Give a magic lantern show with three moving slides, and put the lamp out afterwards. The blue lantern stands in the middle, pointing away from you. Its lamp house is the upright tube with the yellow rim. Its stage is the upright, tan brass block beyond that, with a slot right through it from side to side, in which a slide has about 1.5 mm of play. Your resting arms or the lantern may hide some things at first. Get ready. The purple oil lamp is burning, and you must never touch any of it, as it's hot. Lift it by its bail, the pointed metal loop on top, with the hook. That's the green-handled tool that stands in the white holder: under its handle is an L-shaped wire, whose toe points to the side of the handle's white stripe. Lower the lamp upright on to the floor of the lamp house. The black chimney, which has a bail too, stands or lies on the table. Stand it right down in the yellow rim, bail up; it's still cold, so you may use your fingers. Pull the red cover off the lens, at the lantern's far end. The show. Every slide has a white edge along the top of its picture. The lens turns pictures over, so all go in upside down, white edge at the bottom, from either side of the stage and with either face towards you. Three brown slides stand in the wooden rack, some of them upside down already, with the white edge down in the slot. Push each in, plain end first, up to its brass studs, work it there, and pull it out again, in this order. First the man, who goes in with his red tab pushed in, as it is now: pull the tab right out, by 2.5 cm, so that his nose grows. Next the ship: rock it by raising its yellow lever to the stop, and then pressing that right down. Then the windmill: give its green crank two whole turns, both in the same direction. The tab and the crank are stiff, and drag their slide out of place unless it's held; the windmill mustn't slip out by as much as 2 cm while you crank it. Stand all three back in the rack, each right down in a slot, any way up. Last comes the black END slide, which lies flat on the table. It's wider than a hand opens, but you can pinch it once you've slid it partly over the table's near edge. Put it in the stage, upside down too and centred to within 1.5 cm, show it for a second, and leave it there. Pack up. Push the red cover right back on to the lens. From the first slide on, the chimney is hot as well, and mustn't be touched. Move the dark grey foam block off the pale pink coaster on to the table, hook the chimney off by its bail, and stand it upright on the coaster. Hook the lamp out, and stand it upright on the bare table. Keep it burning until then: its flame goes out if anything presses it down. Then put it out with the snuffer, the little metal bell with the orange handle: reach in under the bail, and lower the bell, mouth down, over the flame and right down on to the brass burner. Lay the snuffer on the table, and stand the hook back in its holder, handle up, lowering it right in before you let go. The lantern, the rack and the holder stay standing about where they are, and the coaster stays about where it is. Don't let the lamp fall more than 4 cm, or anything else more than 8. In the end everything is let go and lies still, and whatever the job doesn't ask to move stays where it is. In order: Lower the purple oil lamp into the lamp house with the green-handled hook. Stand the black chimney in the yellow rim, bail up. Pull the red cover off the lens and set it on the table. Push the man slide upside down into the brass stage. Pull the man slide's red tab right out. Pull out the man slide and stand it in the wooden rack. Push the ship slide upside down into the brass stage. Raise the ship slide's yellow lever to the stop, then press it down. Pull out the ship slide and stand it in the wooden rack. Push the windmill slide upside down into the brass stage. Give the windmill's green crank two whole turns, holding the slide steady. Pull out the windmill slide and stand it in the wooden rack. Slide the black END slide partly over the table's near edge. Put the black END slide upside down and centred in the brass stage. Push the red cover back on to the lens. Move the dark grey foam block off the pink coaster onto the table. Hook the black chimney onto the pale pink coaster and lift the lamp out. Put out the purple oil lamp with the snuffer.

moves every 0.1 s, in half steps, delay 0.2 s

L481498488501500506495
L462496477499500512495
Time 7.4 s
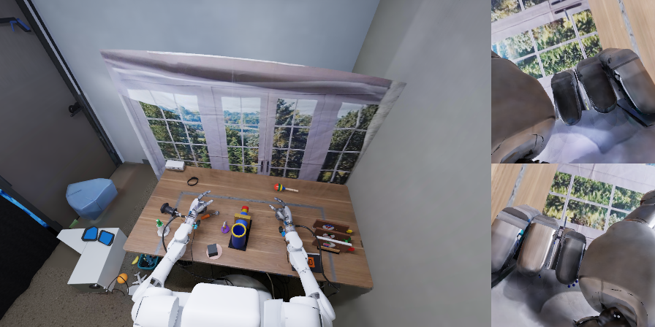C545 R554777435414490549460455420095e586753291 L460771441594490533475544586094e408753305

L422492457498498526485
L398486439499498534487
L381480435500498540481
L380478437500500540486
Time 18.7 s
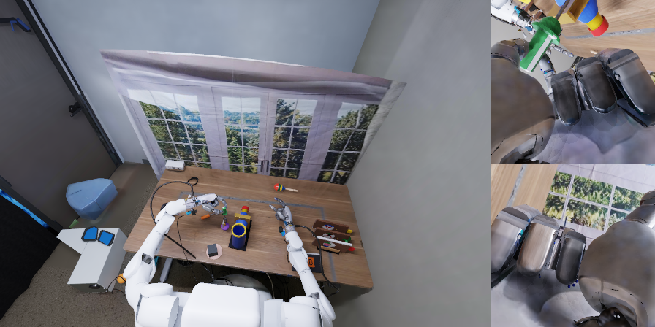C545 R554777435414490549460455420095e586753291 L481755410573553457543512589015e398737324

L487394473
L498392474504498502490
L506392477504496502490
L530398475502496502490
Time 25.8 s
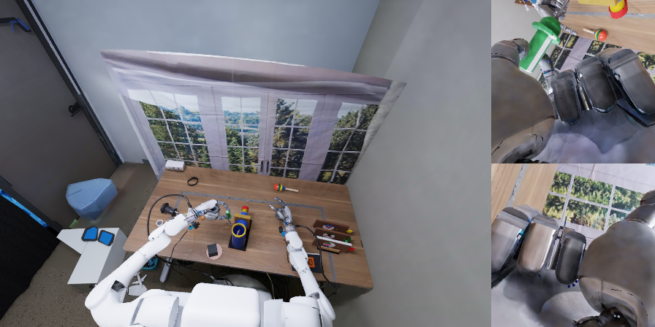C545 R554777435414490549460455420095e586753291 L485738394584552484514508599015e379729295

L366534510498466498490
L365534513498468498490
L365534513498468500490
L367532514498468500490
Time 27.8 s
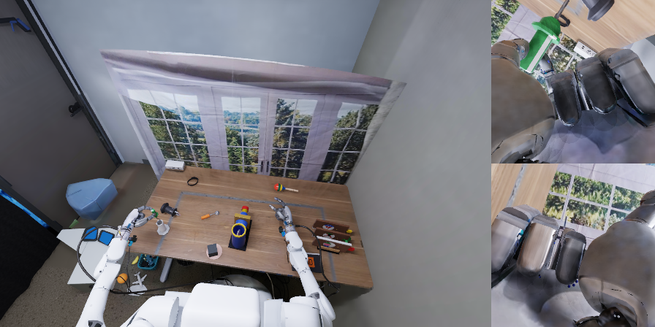C545 R554777435414490549460455420095e586753291 L382761409569553549437512577015e380731265

L502510502500500502490
L500512502
L500512500
L500512500
L500512500
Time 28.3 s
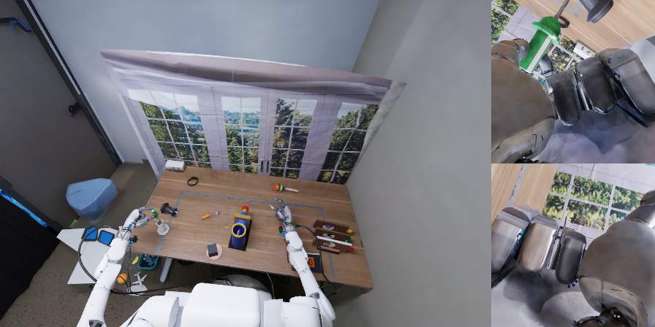C545 R554777435414490549460455420095e586753291 L383763409569554549437511577015e380731266

L500512500
L498514500
L498512500
L498506500
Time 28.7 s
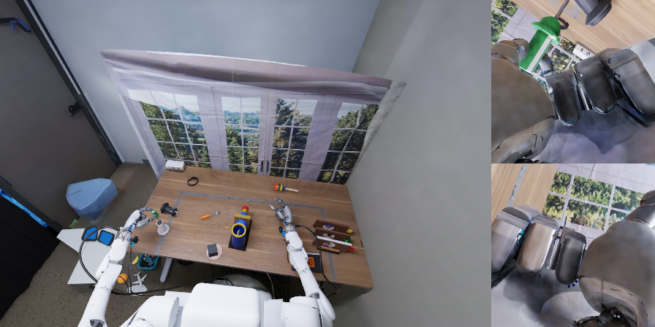C545 R554777435414490549460455420095e586753291 L383765409569554548437511577015e380732266

hold
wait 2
L500528500
L500552500
L500546500
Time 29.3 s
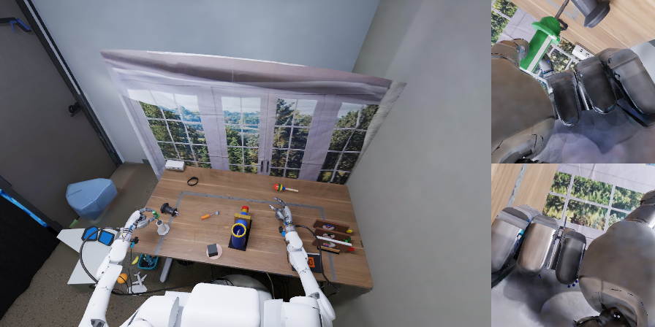C545 R554777435414490549460455420095e586753291 L383767409569554549437511577015e381733267

L500536500
L500534502
L500540500
L500530500
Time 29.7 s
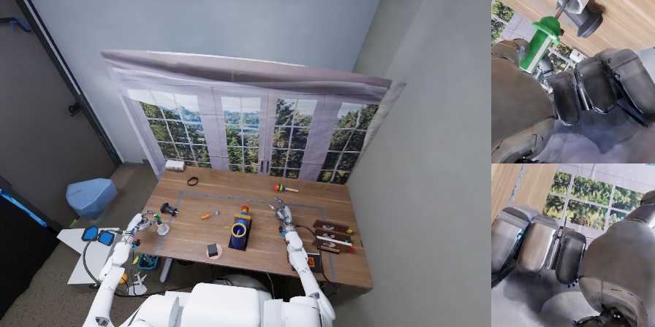C545 R554777435414490549460455420095e586753291 L383775409569554549437511577015e382735269

L500522502
L500518502
L500518500
L500510500
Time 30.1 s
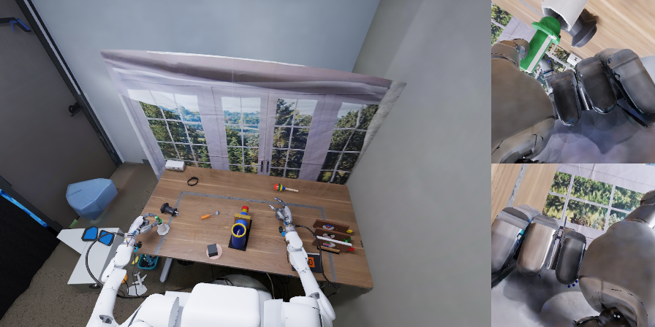C545 R554777435414490549460455420095e586753291 L382781409569554549437511577015e384738271

L500510500
L502512502
L500518500
L500512500
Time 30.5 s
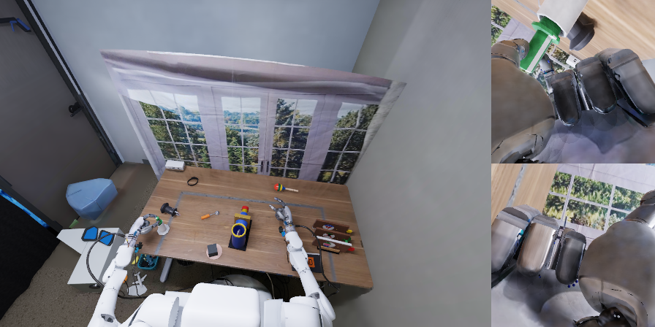C545 R554777435414490549460455420095e586753291 L382783409569554549437511577015e385739272

L500504500
hold
hold
hold
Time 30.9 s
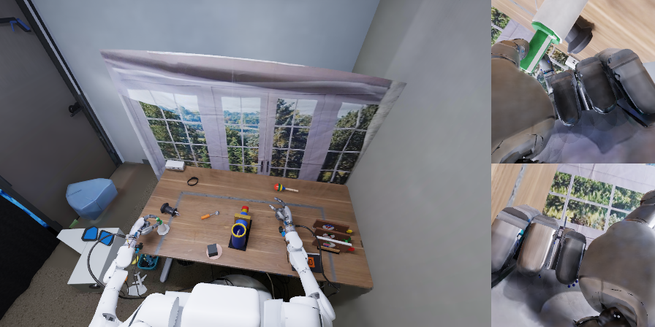C545 R554777435414490549460455420095e586753291 L383785409569554549437511577015e385740273

hold
L500502500500500500514
L500502500500500500507
L500502500500500500505
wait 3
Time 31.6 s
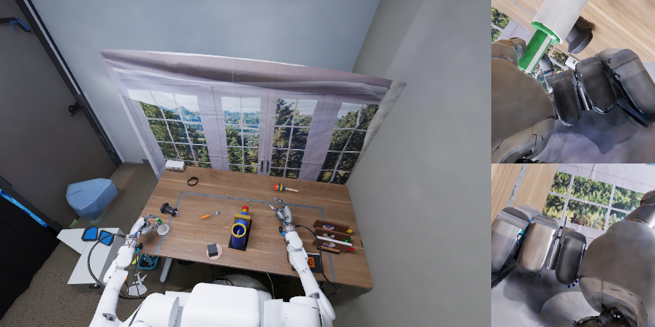C545 R554777435414490549460455420095e586753291 L383785409569554549437511577019e385740273

L500500500500500500519
L500500500500500500519
L500500500500500500510
hold
hold
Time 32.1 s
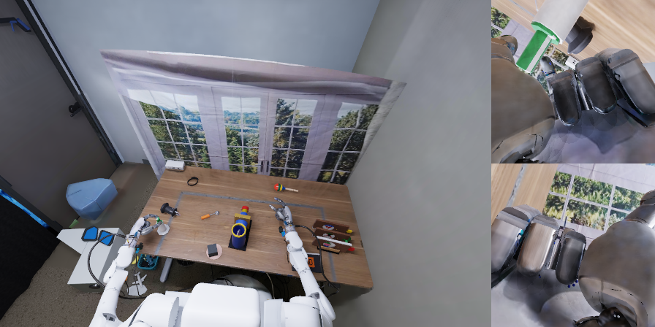C545 R554777435414490549460455420095e586753291 L383785409569554549437511577035e385740273

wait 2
L489490491
L476482484
L466466479500502504505
L464456479499504506505
L490448505496510516509
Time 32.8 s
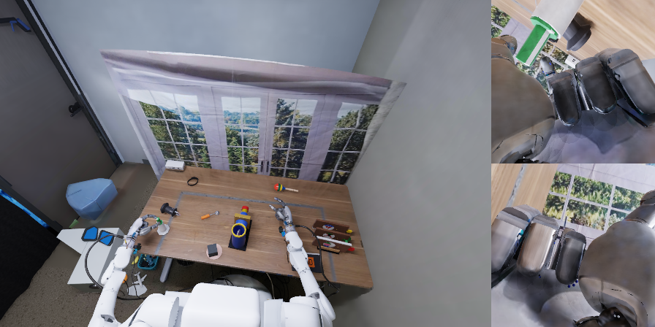C545 R554777435414490549460455420095e586753291 L380783407569554549437511577036e384738272

L517448529492516525508
L536452547491524535512
L537462553490526541510
L533476553490528541512
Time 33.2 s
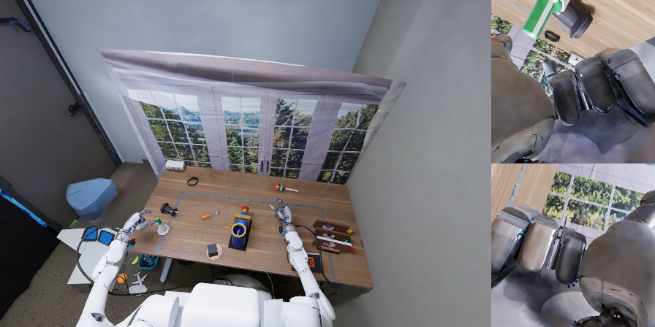C545 R554777435414490549460455420095e586753291 L379774409565564541443507582047e379731273

L529488550490530541509
L520504544490528543511
L518510543492528543508
L516516539492528541507
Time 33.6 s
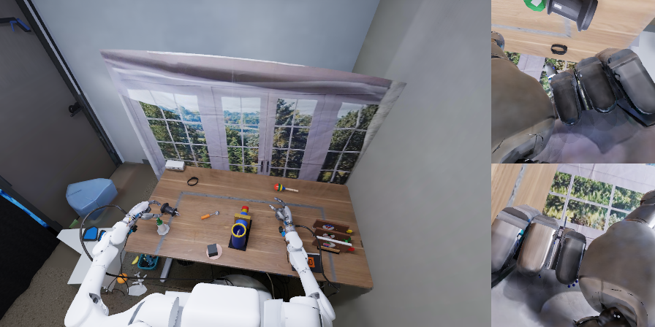C545 R554777435414490549460455420095e586753291 L385771418550583524459499591062e374721286

L513520537492526541500e511492571
L511522537492526543500e516504569
L516518539494526539500
L516518539494528539500
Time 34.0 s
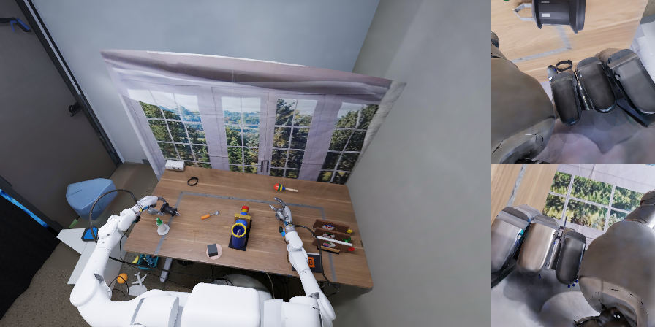C545 R554777435414490549460455420095e586753291 L388777425524596510478496598069e374716300

L513524535494528539500
L517524535494526539500
L517526533494526539500
L519526530494526539500
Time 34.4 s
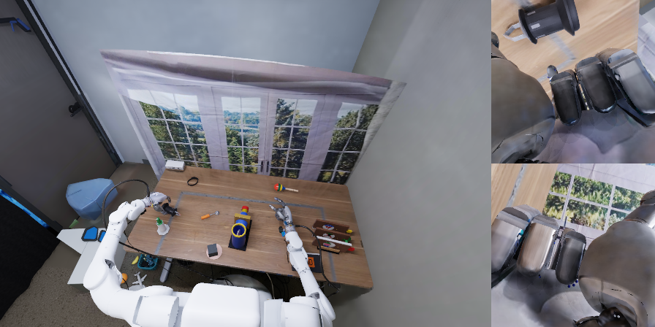C545 R554777435414490549460455420095e586753291 L389784430496600502499498600070e378717312

L517528529494526539500
L519526526492526541500
L520528524492526541500
L522526524493526537500
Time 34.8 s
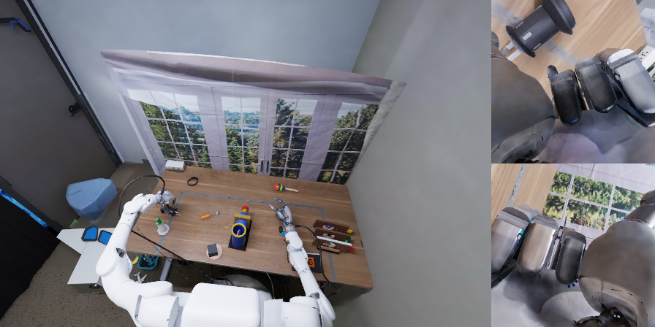C545 R554777435414490549460455420095e586753291 L391791435467594499516506598070e384717323

L520528522493526537500
L516520517494518527500
L515512511496512516500
L505504506499504508500
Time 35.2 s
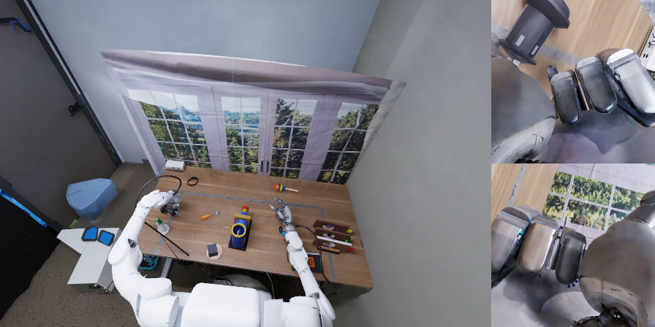C545 R554777435414490549460455420095e586753291 L393797439443582503530518594070e390718332

hold
hold
hold
hold
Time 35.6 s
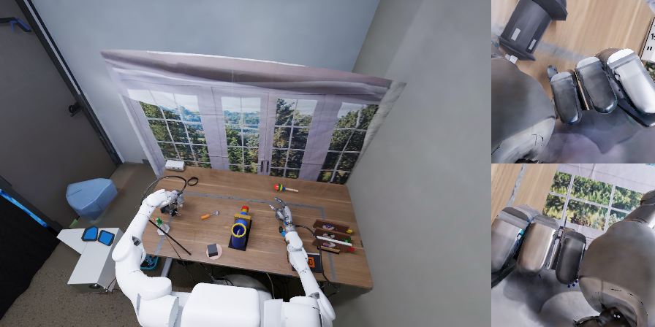C545 R554777435414490549460455420095e586753291 L394798440439579504532520593070e392718335

L482520502
L464542505500502500500
L458548502
L466542501
L482522502500500500460
